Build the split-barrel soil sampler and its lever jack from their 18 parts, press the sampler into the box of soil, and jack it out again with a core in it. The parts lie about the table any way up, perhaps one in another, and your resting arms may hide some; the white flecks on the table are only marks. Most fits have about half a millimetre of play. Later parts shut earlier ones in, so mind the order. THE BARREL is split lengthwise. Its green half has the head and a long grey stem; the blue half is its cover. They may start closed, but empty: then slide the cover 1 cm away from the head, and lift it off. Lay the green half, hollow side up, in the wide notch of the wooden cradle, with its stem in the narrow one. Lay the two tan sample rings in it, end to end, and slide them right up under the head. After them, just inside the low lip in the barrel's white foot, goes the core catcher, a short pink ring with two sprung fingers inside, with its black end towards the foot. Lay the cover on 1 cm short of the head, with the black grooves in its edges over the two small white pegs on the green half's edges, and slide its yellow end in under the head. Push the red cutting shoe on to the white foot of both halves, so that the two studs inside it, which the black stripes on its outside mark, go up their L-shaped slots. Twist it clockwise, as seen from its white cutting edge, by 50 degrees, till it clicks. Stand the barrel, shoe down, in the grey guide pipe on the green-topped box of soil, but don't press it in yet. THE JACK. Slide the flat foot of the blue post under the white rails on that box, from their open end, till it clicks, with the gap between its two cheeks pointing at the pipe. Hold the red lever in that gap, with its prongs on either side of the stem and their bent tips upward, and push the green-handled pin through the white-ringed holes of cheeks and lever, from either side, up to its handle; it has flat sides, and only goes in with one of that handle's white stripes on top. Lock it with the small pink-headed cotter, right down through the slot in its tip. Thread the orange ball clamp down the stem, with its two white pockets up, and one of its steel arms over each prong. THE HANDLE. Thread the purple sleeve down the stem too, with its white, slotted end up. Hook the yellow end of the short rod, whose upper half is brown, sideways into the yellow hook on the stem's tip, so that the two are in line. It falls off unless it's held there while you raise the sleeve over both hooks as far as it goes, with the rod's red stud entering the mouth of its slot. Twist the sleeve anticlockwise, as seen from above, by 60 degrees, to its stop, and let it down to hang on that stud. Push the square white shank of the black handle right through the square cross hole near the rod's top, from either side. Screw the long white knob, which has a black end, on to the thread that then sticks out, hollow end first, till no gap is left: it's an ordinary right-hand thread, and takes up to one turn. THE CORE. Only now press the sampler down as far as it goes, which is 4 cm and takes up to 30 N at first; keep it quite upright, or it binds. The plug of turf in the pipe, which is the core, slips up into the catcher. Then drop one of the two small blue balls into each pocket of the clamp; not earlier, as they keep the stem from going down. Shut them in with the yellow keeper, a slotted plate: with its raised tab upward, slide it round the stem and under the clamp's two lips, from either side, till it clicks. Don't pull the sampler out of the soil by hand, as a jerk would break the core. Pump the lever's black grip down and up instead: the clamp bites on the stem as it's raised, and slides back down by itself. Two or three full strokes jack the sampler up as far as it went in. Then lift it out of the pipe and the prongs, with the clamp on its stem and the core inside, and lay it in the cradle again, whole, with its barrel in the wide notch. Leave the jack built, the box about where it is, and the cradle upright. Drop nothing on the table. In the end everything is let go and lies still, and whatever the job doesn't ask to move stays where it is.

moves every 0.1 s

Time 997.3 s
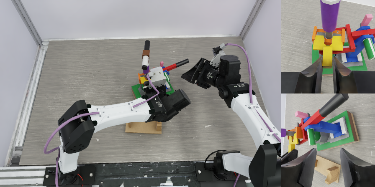C560 R544692383448548571575565511042 L505693374471522593596499529016

L503500509502498501490
L503500509502498501490
L503500509502498501490
L503500509502498501490
L503500509503498501490
L503500509503498501490
L503500509503497501490
L502501508503497500490
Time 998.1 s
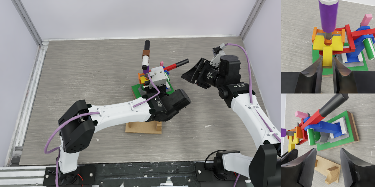C560 R544692383448548571575565511042 L505693375471521593596501529016

L502500507503497499490
L502500505502498498490
L502500505502498498490
L502500505502498498490
L502500505502498498490
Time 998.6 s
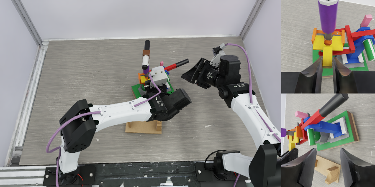C560 R544692383448548571575565511042 L505693375471521593595501530016

L502500505502498498490
L502500504502498498490
L502500504502499498490
L502500504502499498490
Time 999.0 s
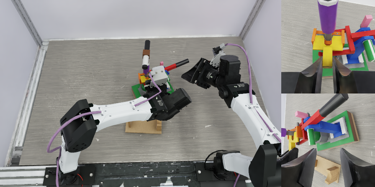C560 R544692383448548571575565511042 L505693375470521593595502530016

L502500503502499498490
L501500503502499498490
L502500503502499498490
L502500503502499498490
L501500503502499498490
L501501502
hold
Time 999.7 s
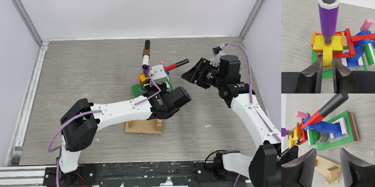C560 R544692383448548571575565511042 L505693377469520593595500532016

L502500497
L503500495
L503500495
L502500496
L504499496
L505498496
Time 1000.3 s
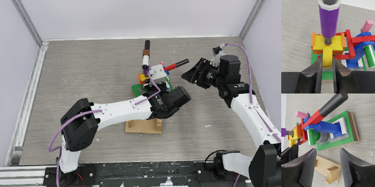C560 R544692383448548571575565511042 L504693378469519593595499532016

L503498499
L502498501500500500490
L501498503
L501498505
L500499506
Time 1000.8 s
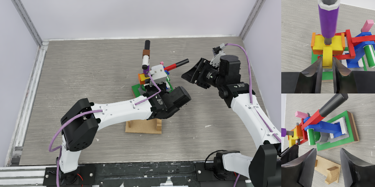C560 R544692383448548571575565511042 L504693378468519593595500532016

L500499507499499500490
L499499507
L499499507
L500499506
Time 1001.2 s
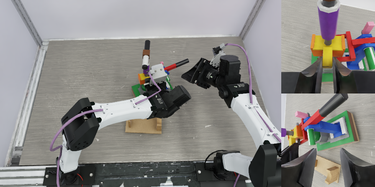C560 R544692383448548571575565511042 L504694379467518593594500533016

L500499505
L500499505
L500499505
L500499504
L500499504
L500499504
L501499504
L500499504
L501499503
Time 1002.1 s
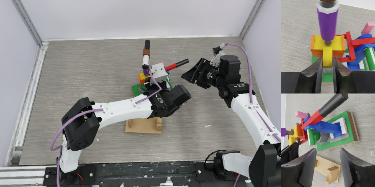C560 R544692383448548571575565511042 L504693379468519593594501533016

L500499502
L500499502
L500499502
hold
L500499502
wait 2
L500499502
L500499502
L500499502
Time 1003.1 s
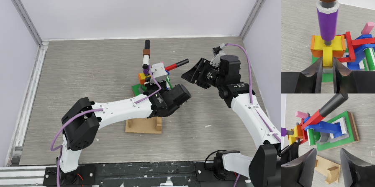C560 R544692383448548571575565511042 L504693379468519593595501533016

L500499502500500498522
L500499502500500498522
L500499502500500498520
L510498495501502496500
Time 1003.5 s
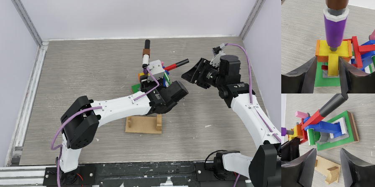C560 R544692383448548571575565511042 L501694382465520591593504535037

L511498493502502496500
L511498493502502496500
L511498493502502497500
L509498495501502497500
L507498496501501497500
L507499497501501497500
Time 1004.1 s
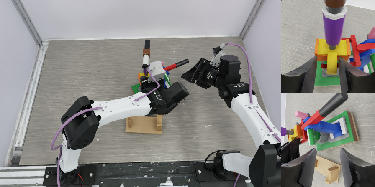C560 R544692383448548571575565511042 L502694381465519592594503535037

L505499499
L503499500
hold
hold
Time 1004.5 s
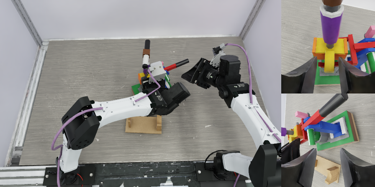C560 R544692383448548571575565511042 L503693381466519592594501535037

hold
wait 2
R501494504498503502500 L503495496500501499500
R503488508496505504500 L506489491501501498500
R506485512492508507500 L509487483
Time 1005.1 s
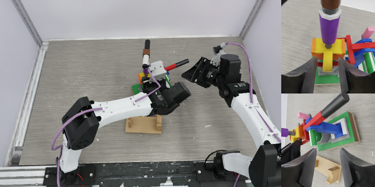C560 R543689383448547571574566511042 L504691380467519592594499534037

R508487514487510509500 L509488476
R512494514482513511500 L502490471496500498500
R513500512478514512500 L492492468491499497500
R513501510477515512500 L473489475487496493500
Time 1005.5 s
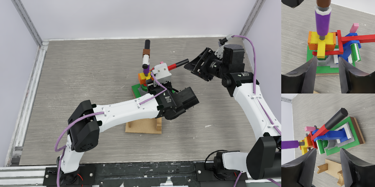C560 R545685388451550572570571499042 L509686373469520593594493533037

R512500508478515512500 L458489481484495490500
R510502505481512510500 L459495487485495492500
R511503504481513510500 L455486488485495487500
R512503506480513510500 L451478491486494483500
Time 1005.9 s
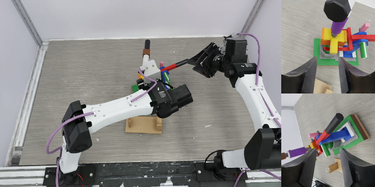C560 R548682391454557568562576478042 L502682369469534589592486537037

R510504505483511509500 L459483492488495486500
R511503507483513509500 L461488492486495485500
R511505506481514510500 L466496491484496485500
R512506509479516511500 L470503492480496483500
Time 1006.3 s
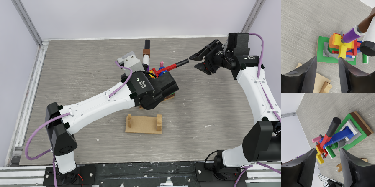C560 R550681394456562565553576463042 L492677368471546584586475544037

R514509512478518512500 L472503493479496480500
R508518510479516510500 L479505493478496480500
R501525510480514509500 L485509491477497480500
R497525507485510506500 L491512491477497480500
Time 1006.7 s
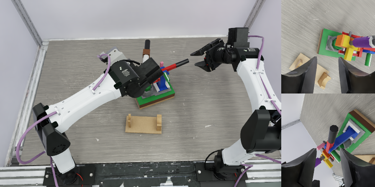C560 R551684398458568560541573446042 L486679368475564572578470554037

R495521506489507504500 L496513491476497480500
R496513504493504502500 L499510492477496479500
R496509502496503501500 L502509492477496478500
R498508501496502501500 L505512493477496479500
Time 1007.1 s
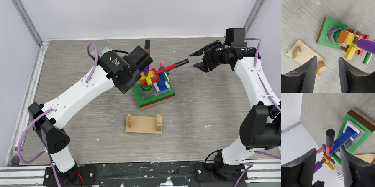C560 R551686399458570558538571441042 L484681369485580559569466564037

R499507501497502500500 L507516494476496480500
R499508501497502500500 L509516495475496480500
R499508501497502500500 L511516496475496480500
R499508501497502500500 L511512497476496480500
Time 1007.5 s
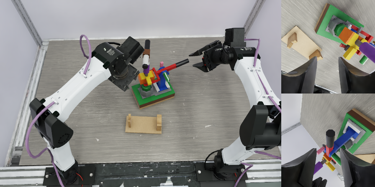C560 R550687399459570558537571440042 L485686370496591542558468575037

R499507501497501500500 L511509497476495479500
R500505500 L511505497477495478500
R500503500 L510503498477495477500
L510500498478494477500
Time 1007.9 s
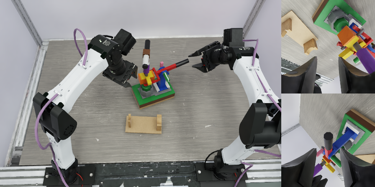C560 R550688400459572557537570439042 L487688373510596526547473584037

L510496500478494476500
L509493501479494476500
L508491502479494475500
L507488503480494475500
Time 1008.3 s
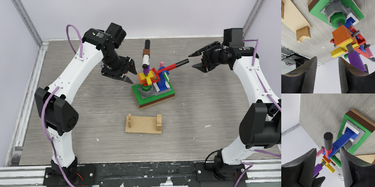C560 R550688400459572557537570438042 L487688377526596513535478591037

L506486503480493474500
L505483505481493473500
L504481506481493472500
L502478508482493472500
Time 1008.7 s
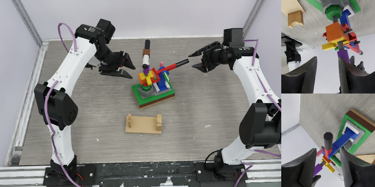C560 R550688400459572557537570438042 L486686381544590504523485596037

L502477508483493473500
L503479504486495477500
L502481502487496480500
L501483500489497483500
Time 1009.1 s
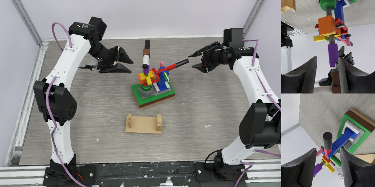C560 R550689400460572556537569438042 L485683385558582500514490598037

L499485501490497484500
L498487501490497486500
L497488502491497487500
L497489502491497488500
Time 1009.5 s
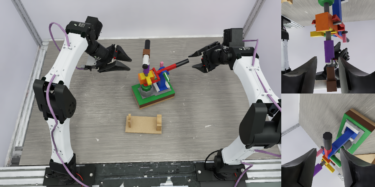C560 R550689399460572556537569438042 L484682387563578498511494599037

L497490501492497488500
L498489499493498490500
L500489498494498491500
L502490496495499491500
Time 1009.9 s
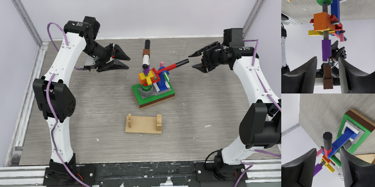C560 R550689399460572556537569438042 L483682388565576498508496600037

L502490496495499492500
L502491496495500492500
L501491495495500492500
L501492496496500493500
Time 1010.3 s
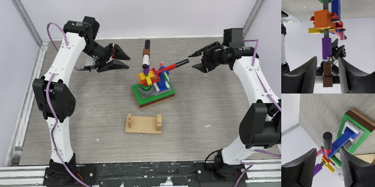C560 R550689399460572556537569438042 L483681388567574497508497600037

L501493497497500494500
L502496497498500496500
L502498497498501497500
L501500498
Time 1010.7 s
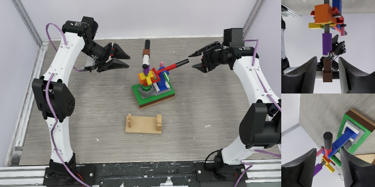C560 R550688400460572557537569438042 L483679387570571496507499600037

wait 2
L500502500
L500502500
L500502500
L500502501
L500502500
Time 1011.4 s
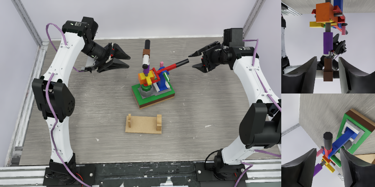C560 R550688400460572557537569438042 L483679387571571495507500600037

hold
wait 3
R498504503
R495508505501501499500
R492511508
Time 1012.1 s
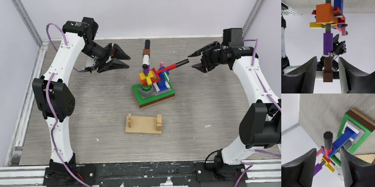C560 R549688400459572557538570439042 L483680387571571495507500600037

R491514510
R493516510
R496518509
R497518507498502501500
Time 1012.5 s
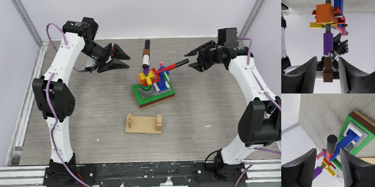C560 R546690402459571558539570441042 L483680387571571495508500600037

R496517506498502501500
R496516506498502501500
R496516505498502502500
R496516505498503502500
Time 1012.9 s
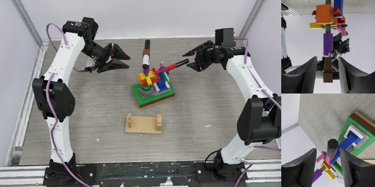C560 R545692403459571557540571441042 L483680387570571495508500600037

R498515504498503502500
R498513502498503501500
R500511501498502501500
R501510501498502501500
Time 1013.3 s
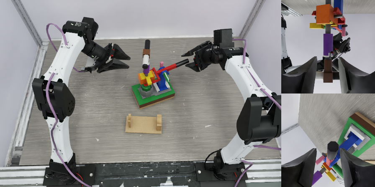C560 R544693404459571558539571441042 L483680387570571495508500600037

R501510501498503501500
R501510501498502501500
R501510500498502501500
R501507500
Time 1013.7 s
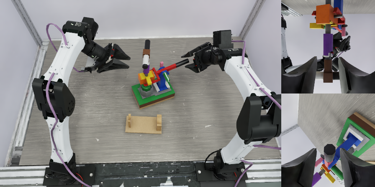C560 R544695404459571557538570440042 L483680387570571495508500600037

R501503500
hold
hold
hold
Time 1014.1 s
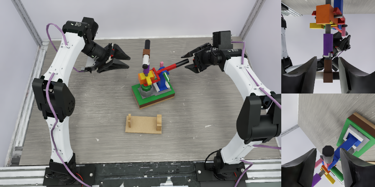C560 R544695404459571557538570439042 L483680387570571495508500600037

R501499500500500500467
R501500500500500500467
R501500500500500500476
R500500500500500500491
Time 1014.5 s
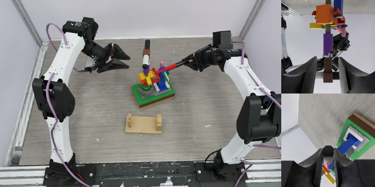C560 R544695404459571557537570439018 L483680387570571495508500600037

R500499500500500500491
R500500499500500500491
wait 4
R499502499499499505490
R498504498497498510490
R497508497496498514490
R496511497494498517490
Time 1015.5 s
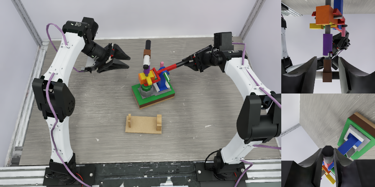C560 R544697404456569557535572439018 L483680387570571495508500600037

R495513497492498520490
R494514497491497521490
R494516496490498522490
R494518496489499522490
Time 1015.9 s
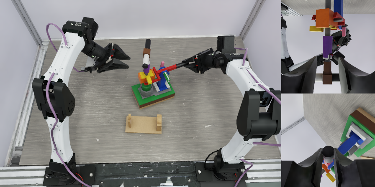C560 R544699405446564554527574439019 L483680387570571495508500600037

R494515495489500518490
R495517496488501517490
R495518496487502516490
R495521495485503516490
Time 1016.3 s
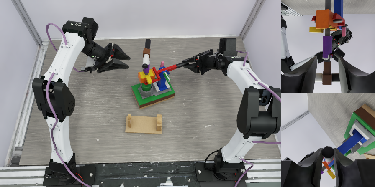C560 R544700405438558553522578441019 L483680387570571495508500600037

R496523495483504515490
R497526496482505514490
R497526496482506513490
R497523496484506510490
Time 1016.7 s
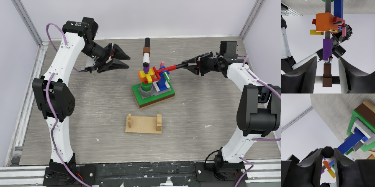C560 R544702405434555551515577437020 L483680387570571495508500600037

R499519496486505507490
R499517497487505505490
R499517497487505505490
R500517497487505504490
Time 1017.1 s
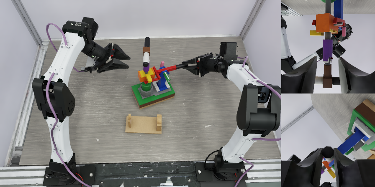C560 R544702405433554551514576437020 L483680387570571495508500600037

R500517497487505504490
R499516497487504504490
R499516497487504504490
R499516497487504504490
R499516497487504504490
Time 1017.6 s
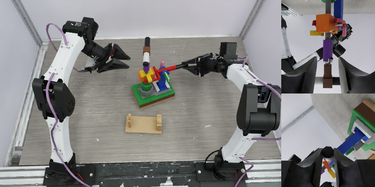C560 R544703405433554550513576437020 L483680387570571495508500600037

R499516497487504504490
R499516497487504504490
R499516497487504503490
R499515497488505503490
R500515497488505503490
R500515497488504503490
R501510500490506498490
R503505504493507493490
R504500505495508487490
R506495505497508482490
R507491504500508478490
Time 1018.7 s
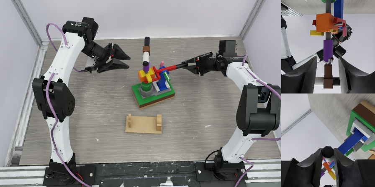C560 R544702405437560550517573434020 L483680387570571495508500600037

R508485504504507476490
R507481504506505476490
R506478504508503477490
R504475503509501479490
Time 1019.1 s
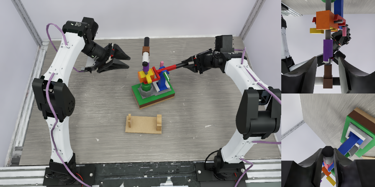C560 R544700405451569553527570434018 L483680387570571495508500600037

R502473502510500482490
R501481499508499487490
R500488497505498492490
R498491496503498496490
